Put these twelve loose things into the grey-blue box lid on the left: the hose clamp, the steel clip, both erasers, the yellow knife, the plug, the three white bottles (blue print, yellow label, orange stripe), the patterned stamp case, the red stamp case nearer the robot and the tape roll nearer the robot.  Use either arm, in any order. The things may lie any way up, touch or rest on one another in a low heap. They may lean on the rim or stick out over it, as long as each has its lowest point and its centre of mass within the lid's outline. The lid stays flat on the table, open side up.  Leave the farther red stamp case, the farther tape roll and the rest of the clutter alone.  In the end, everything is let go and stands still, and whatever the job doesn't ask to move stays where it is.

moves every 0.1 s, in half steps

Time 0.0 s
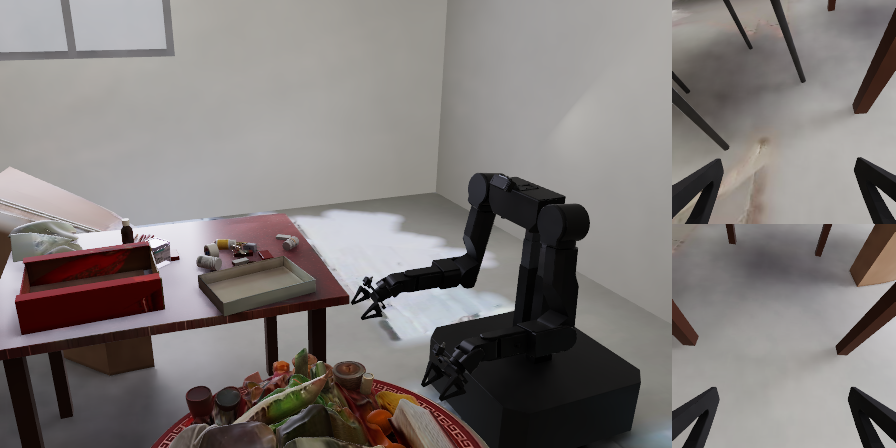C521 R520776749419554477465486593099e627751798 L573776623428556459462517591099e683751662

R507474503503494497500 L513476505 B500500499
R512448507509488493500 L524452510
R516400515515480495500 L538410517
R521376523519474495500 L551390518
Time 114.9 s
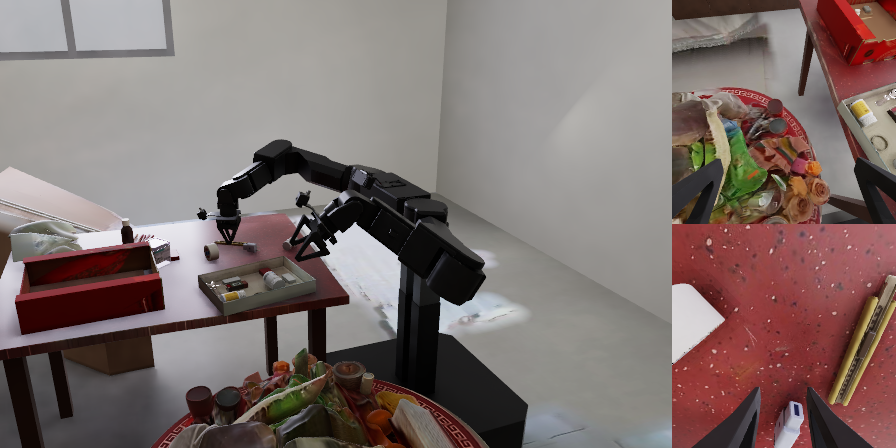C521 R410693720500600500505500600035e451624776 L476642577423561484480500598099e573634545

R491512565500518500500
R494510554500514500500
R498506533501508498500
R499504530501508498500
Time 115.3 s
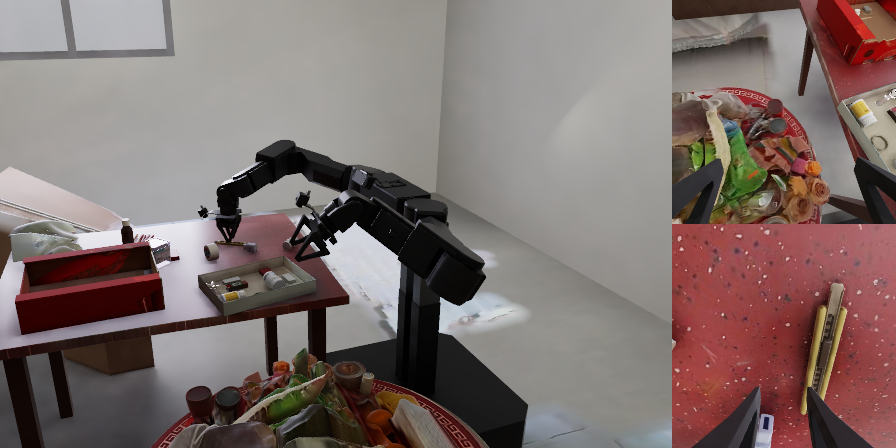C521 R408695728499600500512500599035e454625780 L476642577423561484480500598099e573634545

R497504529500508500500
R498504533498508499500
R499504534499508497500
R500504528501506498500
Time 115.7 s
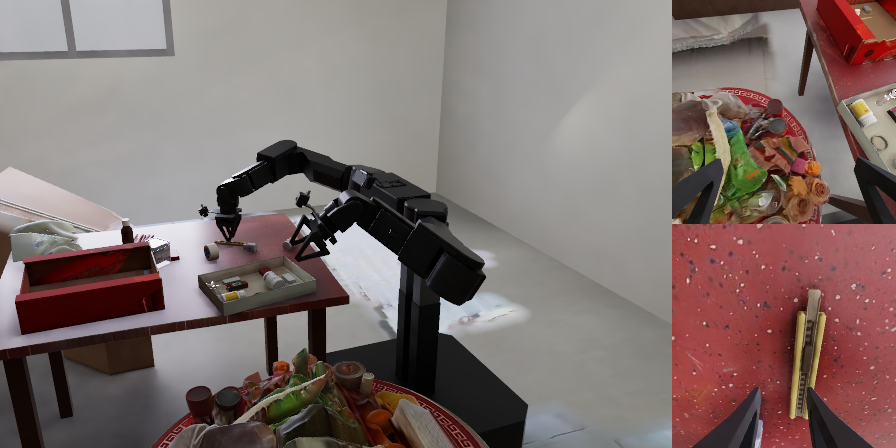C521 R407695731499600500515501599035e455625782 L476642577423561484480500598099e573634545

R499504523500506500500
R499504523
R500504528498506499500
R501502524499506497500
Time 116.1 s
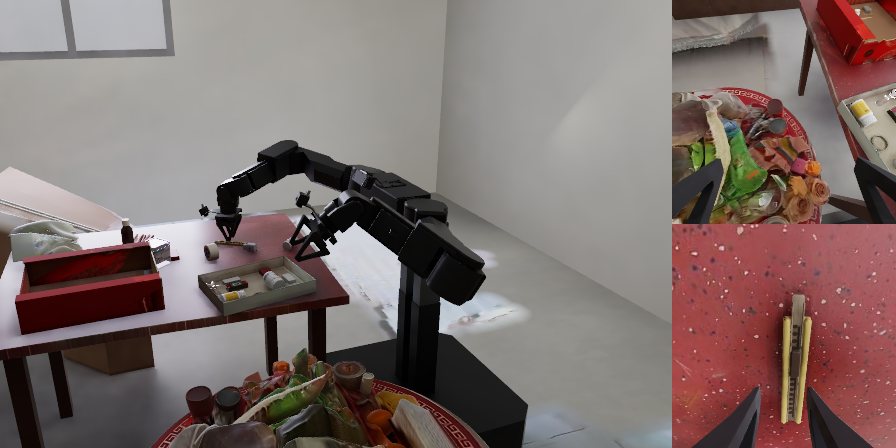C521 R407696734499600500517500599035e456626783 L476642577423561484480500598099e573634545

R502500518
R502500512
R503500510
R503500510
R503500510
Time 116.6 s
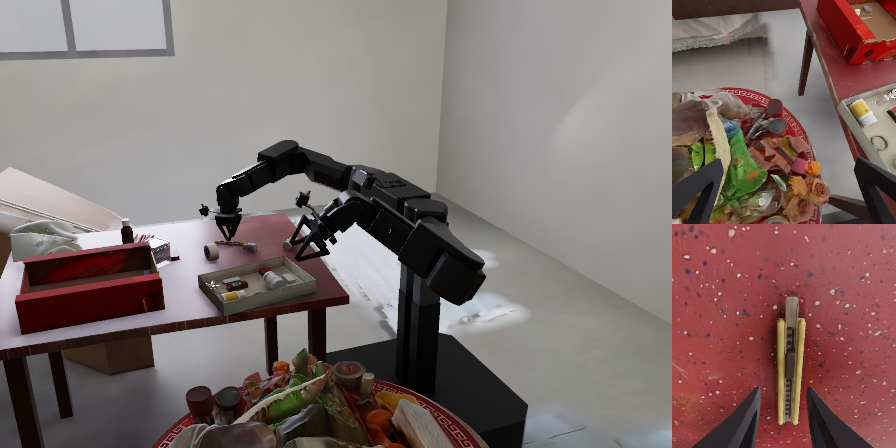C521 R407696735500600500518500598035e456626784 L476642577423561484480500598099e573634545

R501500509
R500498504
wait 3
R500504500
R502510501
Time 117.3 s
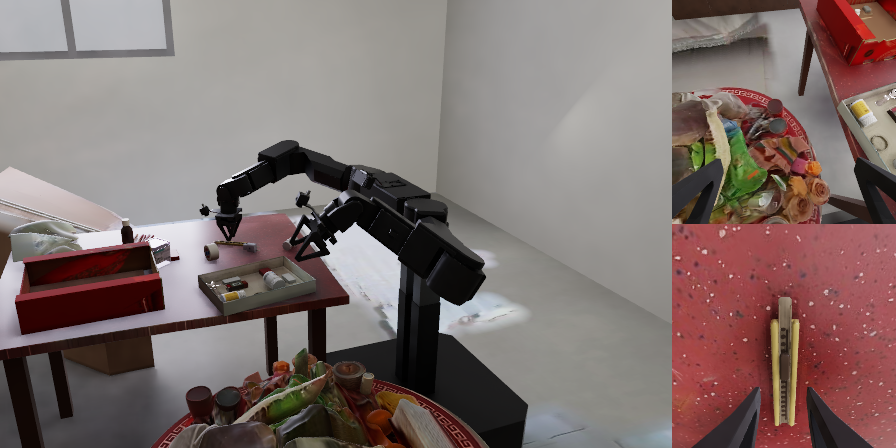C521 R407696736500600500519500598035e457626784 L476642577423561484480500598099e573634545

R504514501500502500500
R506518500
R505512498
R504508495
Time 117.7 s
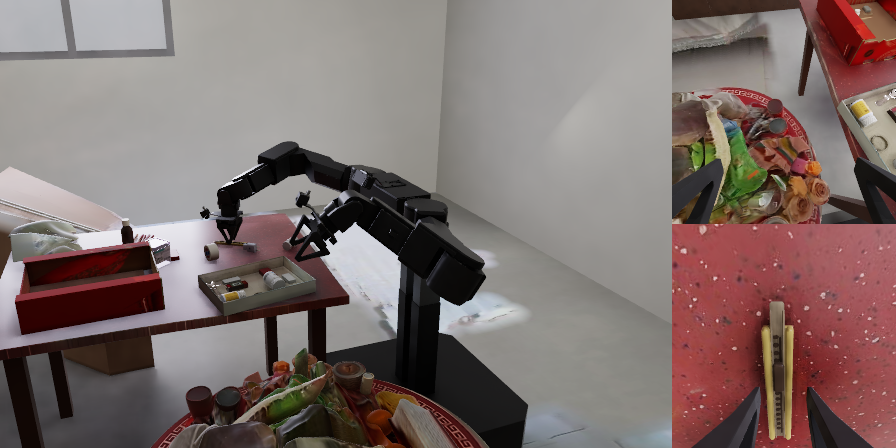C521 R407699737499600501519499598035e456627784 L476642577423561484480500598099e573634545

R502506494
R504510495
R504510495
R504508495
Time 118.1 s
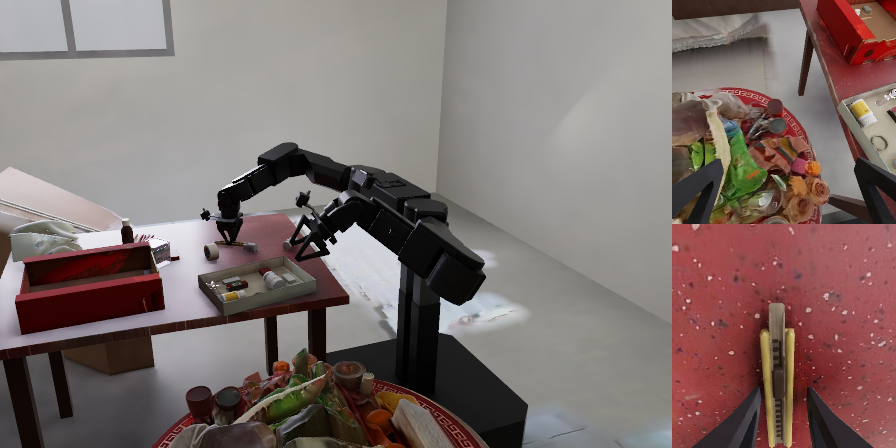C521 R407701737499600501519499598035e456628784 L476642577423561484480500598099e573634545

R502506494
R502506494
R502508494e499516504
R501510496e499518504
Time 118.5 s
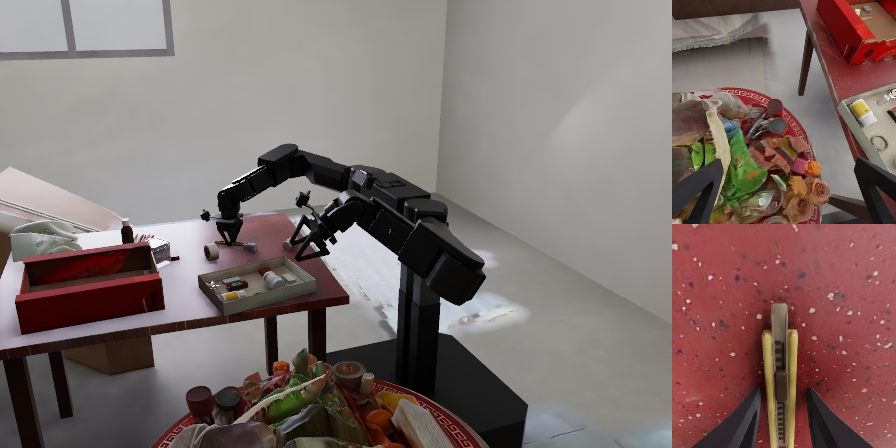C521 R407702736500600500520500598035e456629784 L476642577423561484480500598099e573634545

R503512497
R500500500
R500500500500500500500
hold
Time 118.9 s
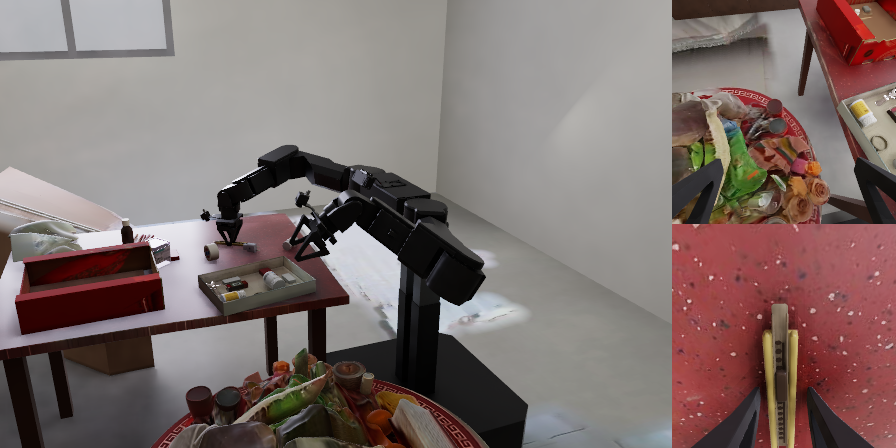C521 R407702736499600499520501598035e456630785 L476642577423561484480500598099e573634545

hold
R503502499500500500464
R503502499500500500464
R503502497500500500477
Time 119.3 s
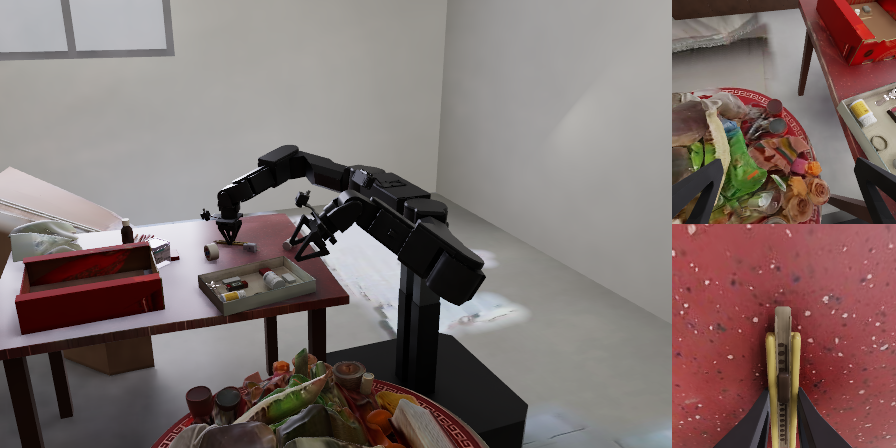C521 R407702737499600500521501598019e456630785 L476642577423561484480500598099e573634545

R501502496500498500481
R501502498500498500481
R503502499501500498481
R503482499
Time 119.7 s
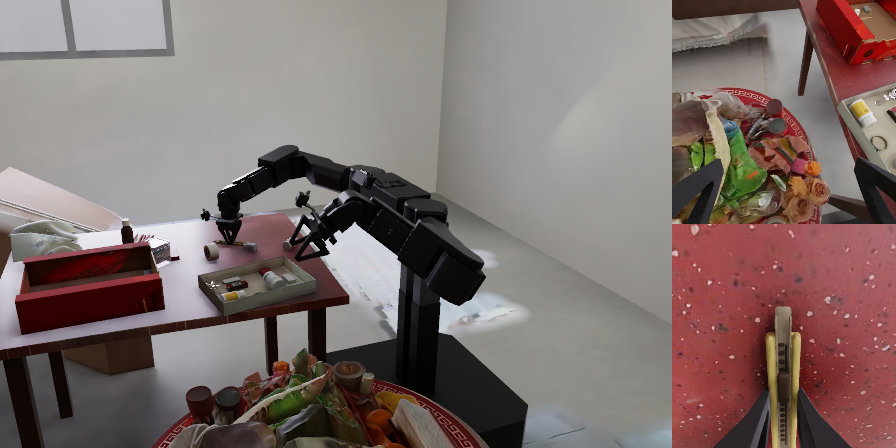C521 R407702736499600499520501598019e456630785 L476642577423561484480500598099e573634545

R501464498
R496436499
R491412496500498506490
R490432494497498507490
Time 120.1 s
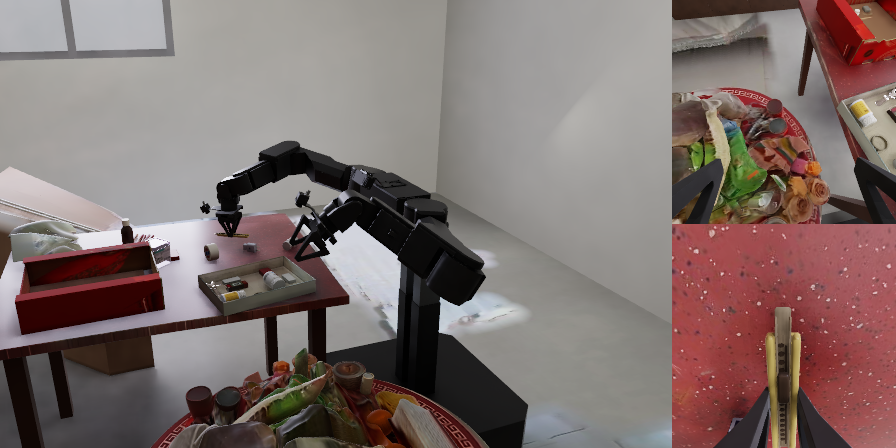C521 R407693737501600499521501598019e458626785 L476642577423561484480500598099e573634545

R493466495500498506490
R499488497
R500490496
R497490497
